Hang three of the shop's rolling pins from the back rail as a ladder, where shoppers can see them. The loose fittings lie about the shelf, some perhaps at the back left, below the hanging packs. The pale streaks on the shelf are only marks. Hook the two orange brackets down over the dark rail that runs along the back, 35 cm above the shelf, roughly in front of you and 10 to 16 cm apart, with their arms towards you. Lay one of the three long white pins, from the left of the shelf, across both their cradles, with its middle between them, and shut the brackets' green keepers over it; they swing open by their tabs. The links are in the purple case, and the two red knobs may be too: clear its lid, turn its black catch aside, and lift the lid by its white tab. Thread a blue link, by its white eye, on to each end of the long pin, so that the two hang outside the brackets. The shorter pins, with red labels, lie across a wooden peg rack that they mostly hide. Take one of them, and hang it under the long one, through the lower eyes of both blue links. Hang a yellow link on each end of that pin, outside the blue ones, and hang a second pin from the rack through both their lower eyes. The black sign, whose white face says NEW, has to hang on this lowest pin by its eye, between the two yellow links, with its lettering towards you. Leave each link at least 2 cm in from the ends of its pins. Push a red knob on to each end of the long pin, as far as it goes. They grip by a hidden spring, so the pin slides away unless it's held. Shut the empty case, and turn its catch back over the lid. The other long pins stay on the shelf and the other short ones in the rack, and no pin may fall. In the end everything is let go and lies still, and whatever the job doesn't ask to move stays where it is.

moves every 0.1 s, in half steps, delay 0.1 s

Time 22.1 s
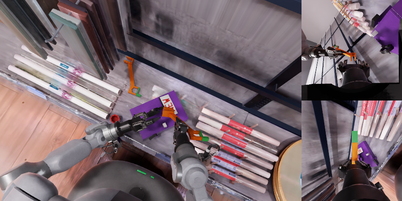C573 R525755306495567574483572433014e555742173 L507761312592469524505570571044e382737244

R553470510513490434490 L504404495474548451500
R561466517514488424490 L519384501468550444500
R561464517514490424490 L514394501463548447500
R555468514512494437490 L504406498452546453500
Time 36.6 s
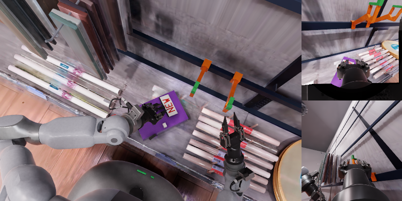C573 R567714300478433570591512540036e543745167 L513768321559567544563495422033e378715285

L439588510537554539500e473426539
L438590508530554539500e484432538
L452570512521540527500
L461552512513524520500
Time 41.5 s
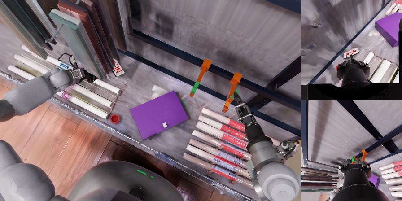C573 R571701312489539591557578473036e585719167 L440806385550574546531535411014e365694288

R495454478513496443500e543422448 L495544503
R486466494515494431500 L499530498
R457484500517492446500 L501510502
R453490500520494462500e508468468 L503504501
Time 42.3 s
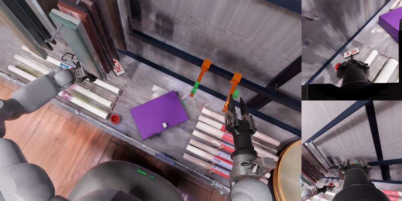C573 R566691309507520598592536486036e589707155 L439813387548574546531535412014e370699290

R404532499549492490500 L504502498
R387548501564492493500 L504502498
R384582507571484501500e382618495
R392600514574476503500e372624532
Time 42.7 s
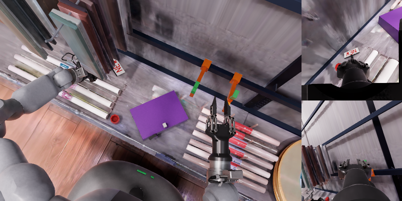C573 R551693309504479598596528503036e578719152 L439813387548574546531535412014e370699290

R438612524557472501500
R472596533548470497500
R496564527536478492500e454552588
R498554522523484492500e447542567
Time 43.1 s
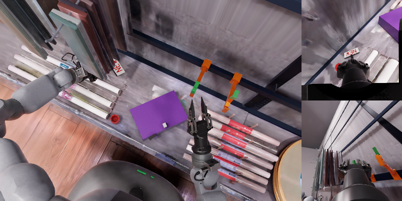C573 R538709313484441579592520534036e562737164 L439813387548574546531535412014e370699290

R508522507512494498500
R508506502
R501498493
R499498494
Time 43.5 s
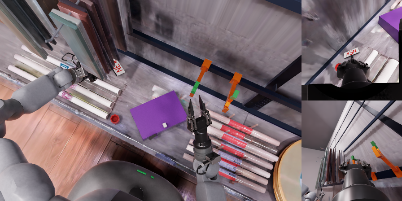C573 R538714316479436574590517540036e556742171 L439813387548574546531535412014e370699290

R499498494
R499498494
R500498496
hold
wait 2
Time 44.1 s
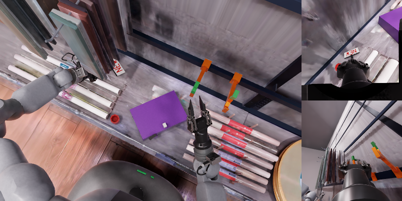C573 R538714315479435573590516540036e556742171 L440813387548574546531535412014e370699290

hold
R497490511 L501502497500502500520
R495482521502500499500 L501502497500502500520
R492474527e456522523 L499500498500500500516
R489474531503500501500e440528527 L498496505
R502472524 L488478495
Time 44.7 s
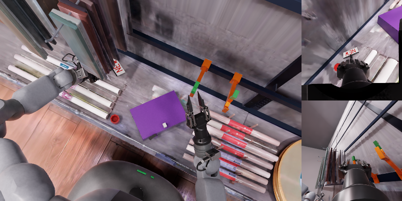C573 R536711319477435573590514541036e553743174 L440814386548575546530535411032e369699290

R501478520 L475462484
R501490511500502500475e466512509 L457448482508486498516
R500494504500502500475e462514505 L450442483517472493516
R504494500501502502483 L452460491526454489511
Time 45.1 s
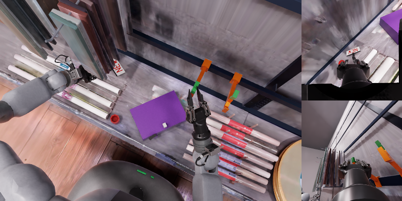C573 R536707322478434572591514540025e547746177 L432806385545572554538539416041e363693287

R498500501500500500491 L456478510534438487500
R499498503486500508492 L458492506531432481500
R501494506474500514493e483500459 L455494506527432474500
R504490507459500522490e490494442 L446498506522430470500e522584461
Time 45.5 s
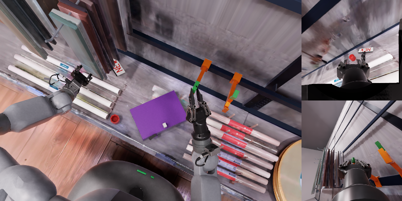C573 R536706323481438576590520539019e544746175 L420801387519552584575548454048e360697280

R507488510449500527490 L443502503521430466500e531592456
R507490510444500527490 L436508495511430460500
R508490511444500527490 L434512490503432455500
R509492513446500526490 L436510486494434451500
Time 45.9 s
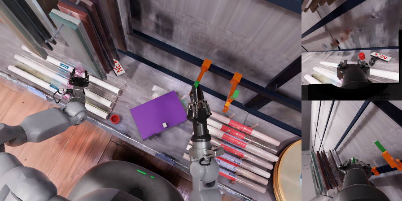C573 R538703326490467594583549526019e544745167 L407802386485542589596526504048e365712273

R509494513446500526490 L441518479485438447500
R510496515446500526504 L441512479481444447500e488506473
R508496516447500528500 L442512476475448445500e482498471
R508498519447500528490e501502638 L444508480473456449500
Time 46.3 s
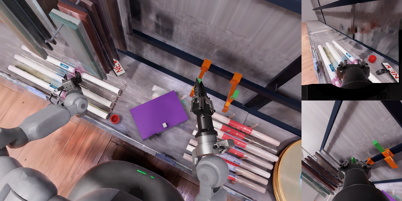C573 R540703329493505600570571501018e544746177 L394808381468564570589493546048e365715269

R508500519449500527490e524482648 L445498491474462455500
R506502515460500519504 L456494498483474468500
R504500512471500513500 L464494501490484481500
R501500506484500508519e554474530 L473500496489488483500
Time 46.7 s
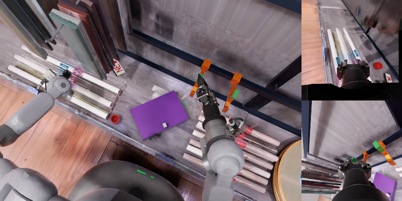C573 R542703332490536593557578476019e547744202 L386809378476583551571479567048e361711267

R499500503497500504519e565478490 L471494502489488483500
R504506498499500498514 L450490504484480470500
R504504498 L432488504477474458500e493488504
R503492480e552480475 L425482513482478466500e500494509
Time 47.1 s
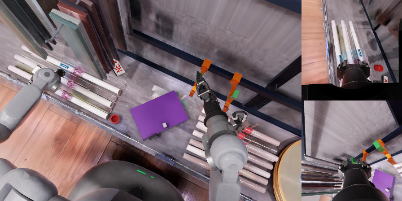C573 R541703332489539591554579473036e556740203 L381809376489592537559476577048e360709267

R507484462e571472460 L442486510486482474500
R504498430505480504512 L471494504492490486500
R491516407509462513512 L480494506
R505562407501464527509e545470329 L496498502
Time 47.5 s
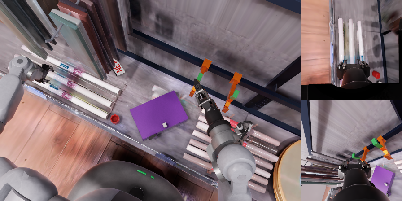C573 R538702322475536590553583481043e565737191 L372807377501596529547474585048e360708269

R494590417496464539500e564436330
R494624433481482542500
R489638445468500542500
R470628461468514546500e483484425
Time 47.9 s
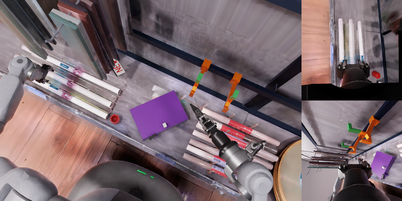C573 R535721306449530581531594484048e570731162 L371807377501596529547474585048e360708269

R465628473465524546500e479488434
R456634481464532539500
R453622493466542538500
R449590502478540530500
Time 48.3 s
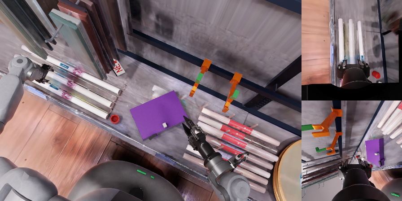C573 R529748302457535583495591459048e561732150 L371807377501596529546474585048e360708269

R456562510486536521500
R468532512493524513500
R476516510498514508500
R481518519501522502500
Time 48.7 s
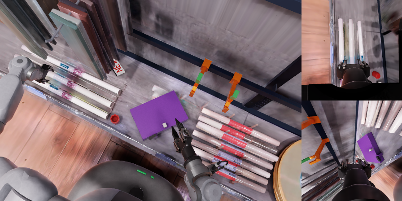C573 R523761304472539587474585453048e544738147 L371807377501596529546474585048e360708269

R473532526500530500500
R460528528503528501500
R466520530508526498500
R474510516504514500500
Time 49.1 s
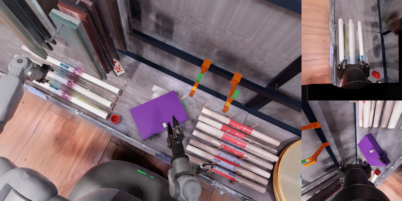C573 R519766310494537593467587463048e531742149 L371807377501596529546474585048e360708269

R484506504e497502504
Re513500502
hold
hold
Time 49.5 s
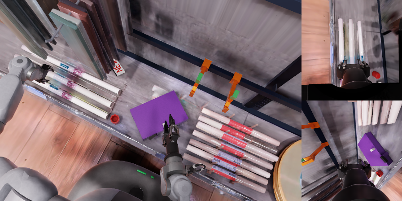C573 R517767310494537593466586463048e528743150 L371807377501596529546474585048e360708269

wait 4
L505520504
L509540509
L513558507
L505562509
